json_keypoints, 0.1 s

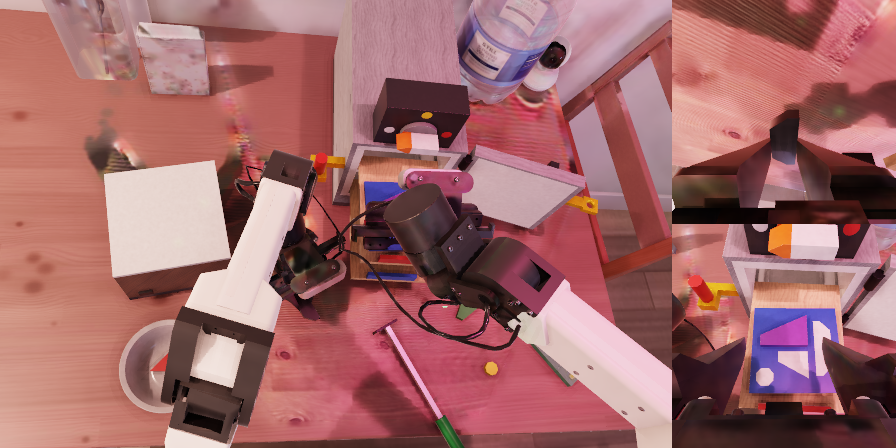R 432 -7 217, 70 -2 -71, -2 -100 1, 64. L 362 120 49, -40 -23 -89, 48 -88 1, 20. Camera 147 201 847, 38 -16 -91, -6 -99 15
{"right": {"points": [348.0, -4.0, 302.5, 433.3, 35.2, 216.7, 431.2, -49.0, 217.6]}, "left": {"points": [410.2, 147.4, 155.6, 371.5, 102.5, 49.4, 352.1, 137.6, 49.1]}}

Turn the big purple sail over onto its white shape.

{"right": {"points": [347.5, -3.9, 303.0, 432.8, 35.1, 217.2, 430.7, -48.5, 217.9]}, "left": {"points": [409.6, 148.2, 160.5, 368.4, 107.4, 54.3, 353.2, 134.8, 54.3]}}
